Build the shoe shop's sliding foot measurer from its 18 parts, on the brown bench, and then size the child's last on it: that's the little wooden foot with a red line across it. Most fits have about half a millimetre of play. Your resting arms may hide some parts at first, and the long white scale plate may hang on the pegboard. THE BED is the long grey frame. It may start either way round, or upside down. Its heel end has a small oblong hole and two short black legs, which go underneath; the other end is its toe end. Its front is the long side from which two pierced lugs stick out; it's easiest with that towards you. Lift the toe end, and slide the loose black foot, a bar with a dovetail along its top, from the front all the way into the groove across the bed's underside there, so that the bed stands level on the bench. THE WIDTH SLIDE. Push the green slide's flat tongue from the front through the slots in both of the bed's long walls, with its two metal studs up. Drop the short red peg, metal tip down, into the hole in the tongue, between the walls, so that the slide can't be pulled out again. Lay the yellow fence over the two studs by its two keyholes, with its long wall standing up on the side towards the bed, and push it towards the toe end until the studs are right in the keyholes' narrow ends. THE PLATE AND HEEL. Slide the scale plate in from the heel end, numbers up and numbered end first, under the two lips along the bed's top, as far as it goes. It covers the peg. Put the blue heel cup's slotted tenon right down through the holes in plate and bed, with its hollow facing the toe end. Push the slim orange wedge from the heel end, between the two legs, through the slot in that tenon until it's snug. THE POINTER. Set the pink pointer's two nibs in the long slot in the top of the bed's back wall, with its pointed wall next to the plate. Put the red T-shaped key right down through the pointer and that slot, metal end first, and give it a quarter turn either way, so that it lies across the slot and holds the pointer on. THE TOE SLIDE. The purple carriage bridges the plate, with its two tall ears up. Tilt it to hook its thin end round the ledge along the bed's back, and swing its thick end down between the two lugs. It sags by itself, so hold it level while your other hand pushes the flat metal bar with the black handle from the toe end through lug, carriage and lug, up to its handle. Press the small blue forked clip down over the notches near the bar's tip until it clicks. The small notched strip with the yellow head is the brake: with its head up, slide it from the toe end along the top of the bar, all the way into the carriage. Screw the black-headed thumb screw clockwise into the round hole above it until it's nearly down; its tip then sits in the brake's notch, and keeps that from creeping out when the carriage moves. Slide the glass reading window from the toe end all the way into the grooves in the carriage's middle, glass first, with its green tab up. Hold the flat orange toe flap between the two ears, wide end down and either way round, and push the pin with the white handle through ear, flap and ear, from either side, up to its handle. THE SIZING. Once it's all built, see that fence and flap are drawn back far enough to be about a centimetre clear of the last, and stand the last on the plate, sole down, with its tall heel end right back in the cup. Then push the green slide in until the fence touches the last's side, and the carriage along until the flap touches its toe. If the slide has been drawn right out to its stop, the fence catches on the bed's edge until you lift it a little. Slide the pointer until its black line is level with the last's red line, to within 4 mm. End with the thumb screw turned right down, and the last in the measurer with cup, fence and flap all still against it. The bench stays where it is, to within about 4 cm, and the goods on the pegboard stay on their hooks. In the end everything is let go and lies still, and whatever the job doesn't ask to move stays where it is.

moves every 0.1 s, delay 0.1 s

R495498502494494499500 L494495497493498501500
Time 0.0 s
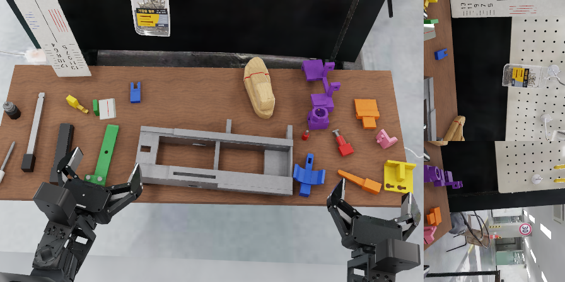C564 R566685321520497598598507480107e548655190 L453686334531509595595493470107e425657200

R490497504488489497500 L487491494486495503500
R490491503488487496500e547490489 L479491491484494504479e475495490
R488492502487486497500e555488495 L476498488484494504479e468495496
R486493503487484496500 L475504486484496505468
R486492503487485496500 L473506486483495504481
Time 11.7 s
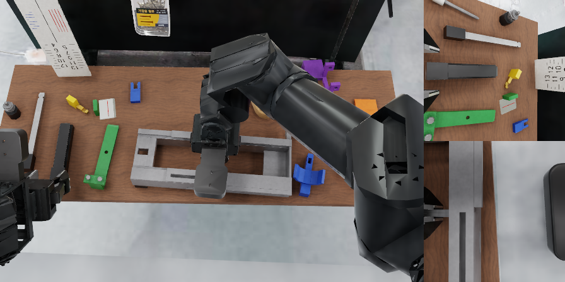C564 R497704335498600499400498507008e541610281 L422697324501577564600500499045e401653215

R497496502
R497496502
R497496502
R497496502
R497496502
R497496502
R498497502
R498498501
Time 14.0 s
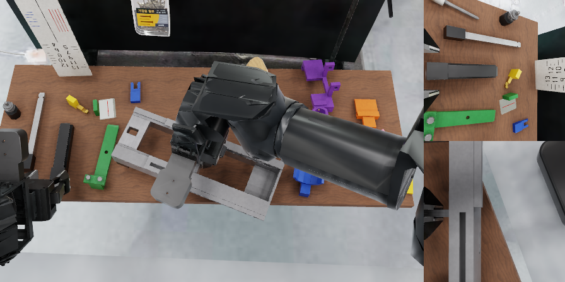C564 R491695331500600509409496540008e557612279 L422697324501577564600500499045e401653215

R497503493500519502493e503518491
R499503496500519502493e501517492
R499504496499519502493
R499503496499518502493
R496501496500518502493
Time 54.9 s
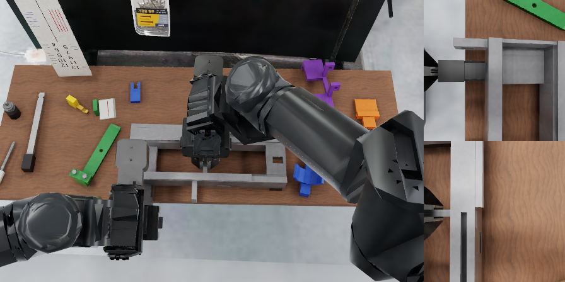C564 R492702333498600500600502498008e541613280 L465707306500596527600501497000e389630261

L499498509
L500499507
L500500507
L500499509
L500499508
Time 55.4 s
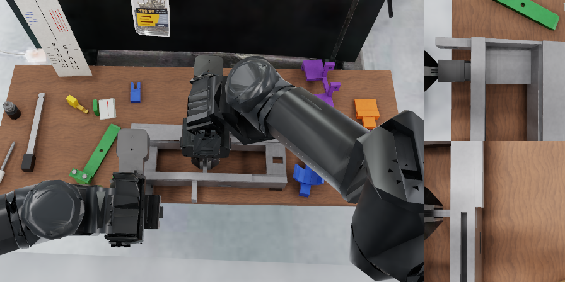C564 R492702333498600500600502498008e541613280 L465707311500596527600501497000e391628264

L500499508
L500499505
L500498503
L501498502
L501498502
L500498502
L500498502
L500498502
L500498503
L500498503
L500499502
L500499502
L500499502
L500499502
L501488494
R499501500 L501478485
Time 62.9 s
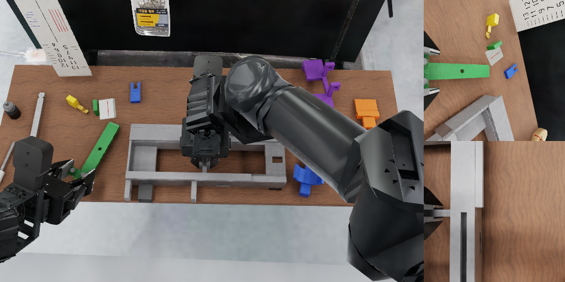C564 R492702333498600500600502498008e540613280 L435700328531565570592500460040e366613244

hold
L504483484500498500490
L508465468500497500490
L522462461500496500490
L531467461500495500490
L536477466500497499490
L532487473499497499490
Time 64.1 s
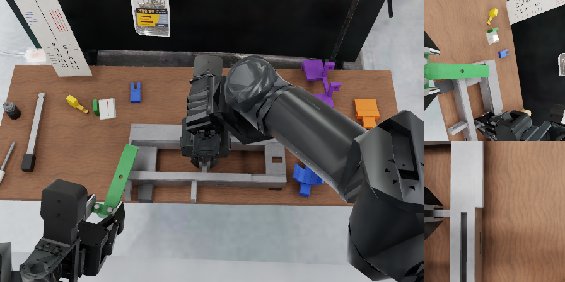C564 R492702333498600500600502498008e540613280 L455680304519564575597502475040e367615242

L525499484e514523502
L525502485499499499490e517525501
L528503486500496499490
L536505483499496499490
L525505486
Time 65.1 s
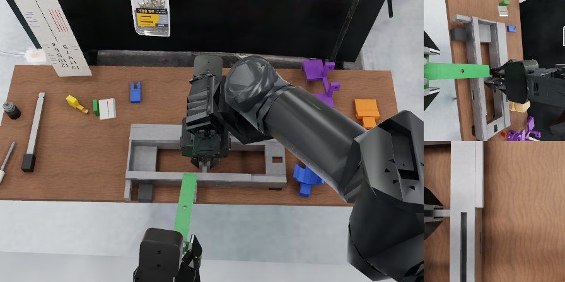C564 R492702333498600500600502498008e540613280 L484682291511563577599501485040e392643245

L526518495499495500490
L530520493499496500490
L522516493499497500490e528519479
L514516497e521516475
L510519500498497500490
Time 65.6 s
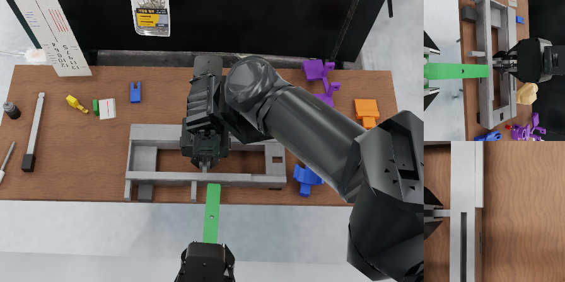C564 R492702333498600500600502498008e540613280 L495689289506563577600501492040e406652239

L508518502499497500490
L507513502
L505511501e511507483
L505509501500499500490e512508479
L503510498498498500490
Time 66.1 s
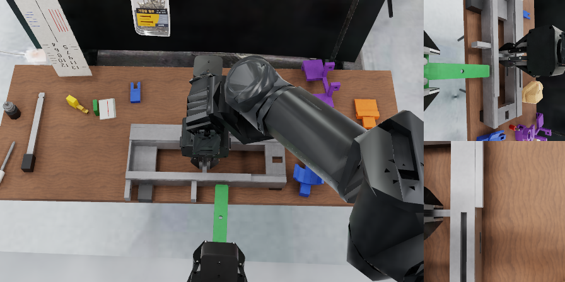C564 R492702333498600500600502498008e540613280 L499695291504563578600501494040e412656233

L503509499
L504508501499499500490
L504508501e510504486
L503505500e509504483
L500505496
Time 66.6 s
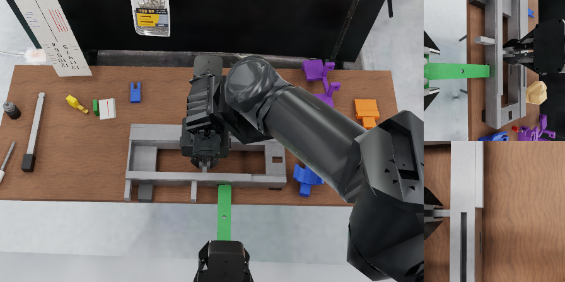C564 R492702333498600500600502498008e540613280 L501698292503563577600501496040e416657229

L500502498
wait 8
L499501500
L499501501
L499501502
L499500503e503501492
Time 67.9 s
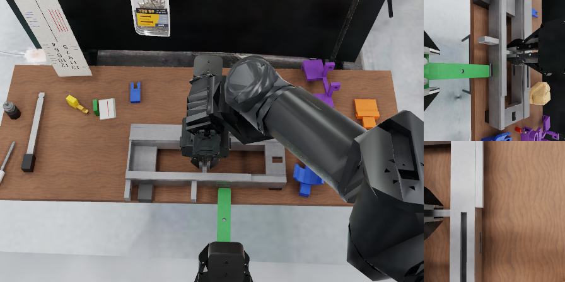C564 R492702333498600500600502498008e540613280 L501699291503564577600501496040e417658226

L499500505e504502491
L499500505
L499499506
L499499507
L499499507
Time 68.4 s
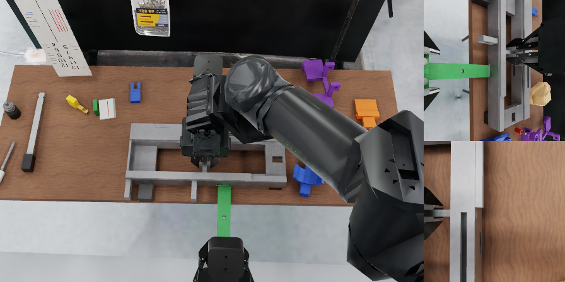C564 R492702333498600501600502498008e540613280 L501699293503565576600501496040e418658224

L499498506e502501498
R499501498 L499498505e502501497
R499501497 L498498504
R498501497 L498497504
R498501497 L498497504
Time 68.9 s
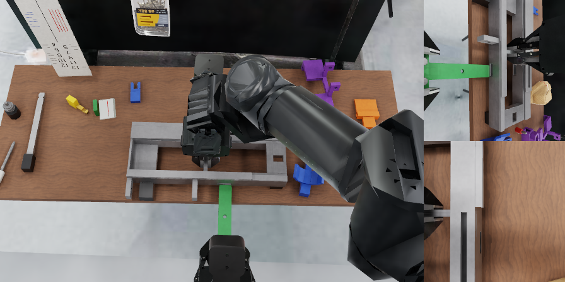C564 R493702334498600501600502498008e541613280 L501700293503565576600501496040e419659223

R498501497 L498498505
R498501497 L498498505
R498501497 L498497504
R498501497 L498497504
R498501497 L498498504
R498501497 L498498504
R498501498 L498497505
R498501498 L498497502
R498501498 L498498499
R498501498 L498498499
L498498497
L499497495e501501489
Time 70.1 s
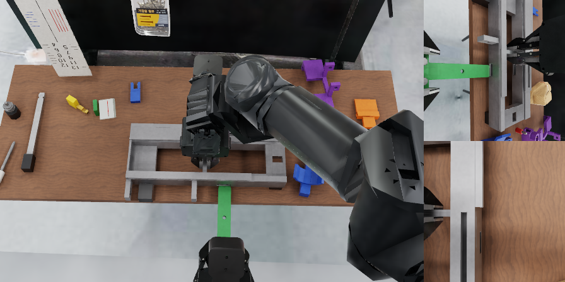C564 R492702333498600500600502498008e540613280 L501699292503565576600501496040e419659223

L500499496e502501489
L500500497
hold
hold
hold
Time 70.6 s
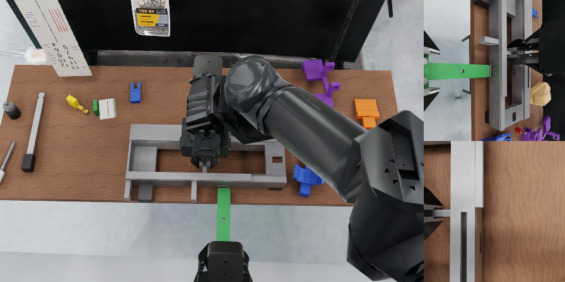C564 R492702333498600500600502498008e540613280 L501699291502564577600501496040e419659220

hold
hold
hold
L500499500
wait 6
L500500501501499499490
L500500502
L500501501
L501501503
L501500505
L500500507
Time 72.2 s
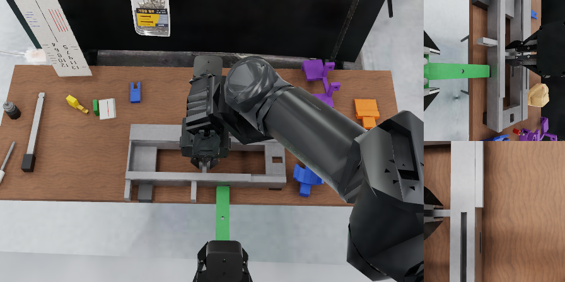C564 R492703333498600500600502498008e540613280 L501699292502564577600500497040e419659220

L500500508e504501498
L500500505e504501497
hold
hold
hold
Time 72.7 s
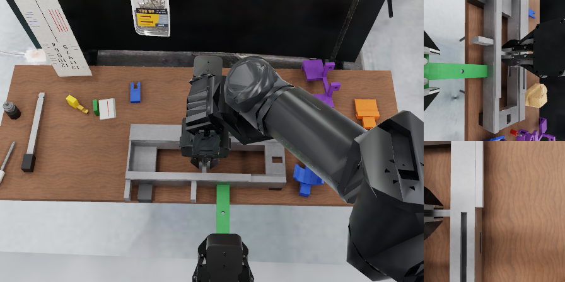C564 R492703333498600500600502498008e540613280 L501699294502563577600500497040e421659220

L500500508
L500500516
L500500521
L500500522
L500499520
L500498518
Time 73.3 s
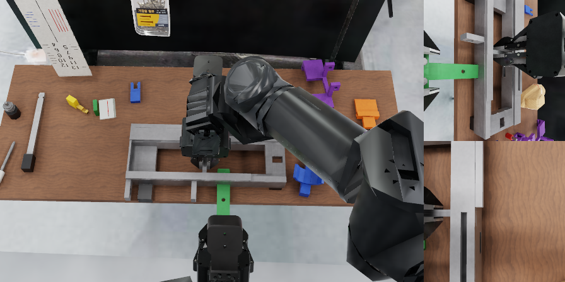C564 R492703333498600501600502498008e540613280 L501699301502564577600500497040e422659224

L500498515
L500499509
L500499508
L500499509
L500499510e498498512
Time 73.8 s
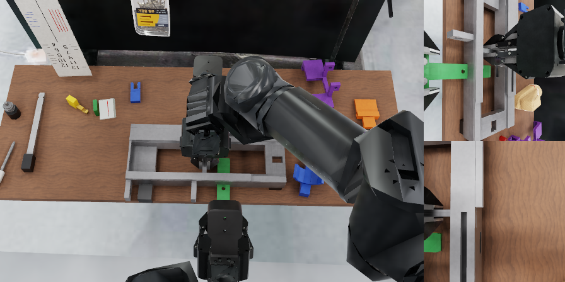C564 R492703333498600500600502498008e540613280 L501699306502564577600500497040e423659227

L500499510e498498513
L500499510
L500499507
L500500504
L500500502
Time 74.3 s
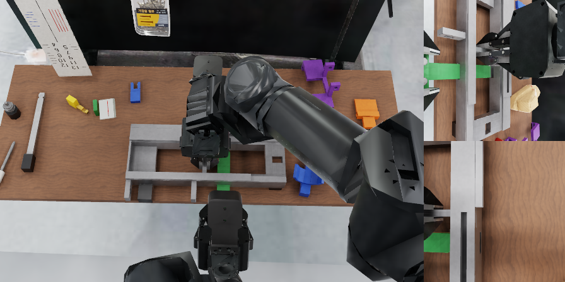C564 R492703333498600500600502498008e540613280 L501699309502564577600500497040e423658230

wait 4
L500500502498500500490
L500500502497500500490
hold
hold
hold
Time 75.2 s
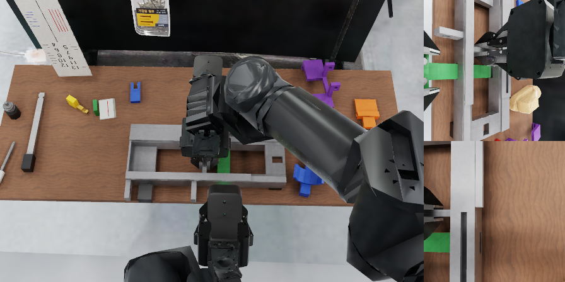C564 R492703333498600500600502498008e540613280 L501699310502565576600500497040e424658231

hold
L500501500
L500501501
L500501502
L500501502
L500501504
L500501505
L500501506e499498511
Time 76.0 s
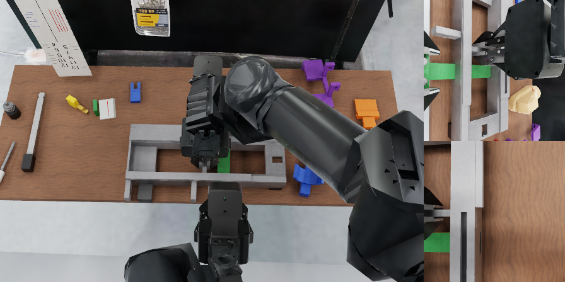C564 R492703333498600500600502498008e540613280 L501699312502565576600500497040e424658232

L500501506e498497511
L500501506
L500501506
L500501504
L500501502
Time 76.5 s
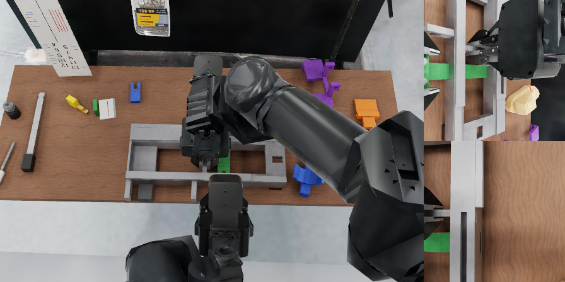C564 R492703333498600500600502498008e540613280 L501699314502566576600500497040e424657235

hold
hold
R500500500500500500518
R500500500500500500518
R501501500500500499515
R503502501
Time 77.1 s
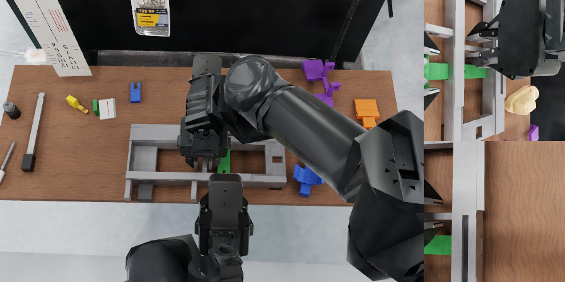C564 R491702333497600500600503498023e541613280 L501699314502565576600500497040e424657236

R504502501
R504502501
R504502501
R505486501
R505470501
R516466507504501500500
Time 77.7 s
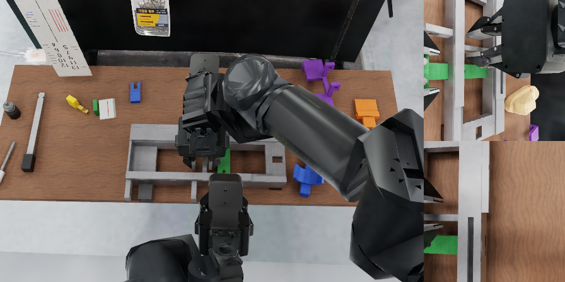C564 R491698332498600499600502499026e543613280 L501699315502565576600500497040e424657236

R528470510508501500500
R539484511508501499500
R541495511507501499500
R542500510507501499500
R530501507505501499500
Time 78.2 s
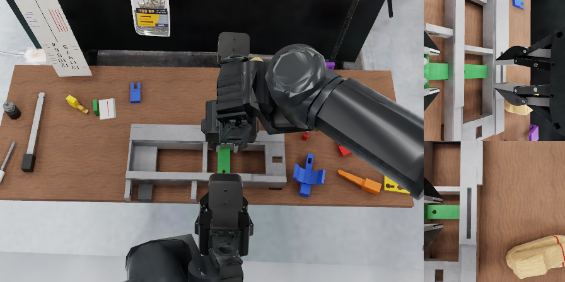C564 R504687336497599511600503499026e562610279 L501699315502565576600500497040e424657236

R530503506504501499500
R534503507505501499500
R543503509505502498500
R530503506503501499500
R530504506504501499500
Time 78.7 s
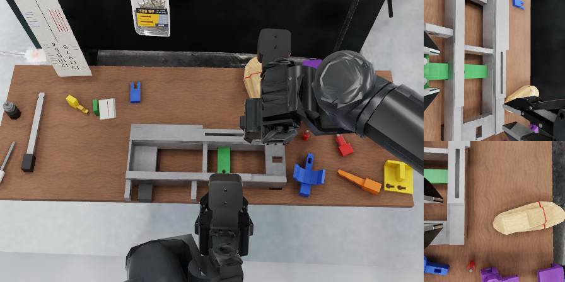C564 R519687340498598520600502499026e575609274 L501699315502565576600500497040e424657236

R534504508506500499500
R540505508505501498500
R531505505503502498500e516504489
R524507505503501499500e511507490
R520511503503501500500
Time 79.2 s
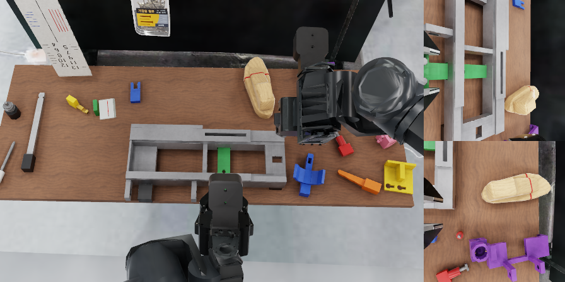C564 R533687343499596528600501499026e583608270 L501699315502565576600500497040e424657236

R519511503503501499500
R516509503
R513508502502501499500
R514508501
R512508500501501499500
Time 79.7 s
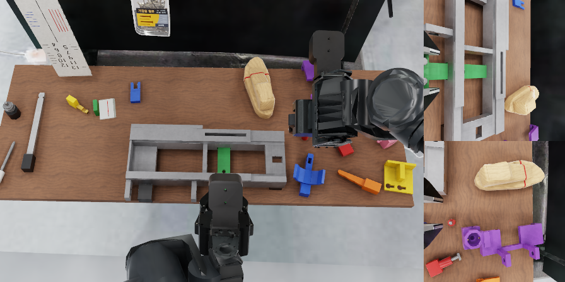C564 R539690345499594533600502499026e586610268 L501699315502565576600500497040e424657236

R511507501
R512508501501500498500
R512508501502500498500
R510506499
R506505498
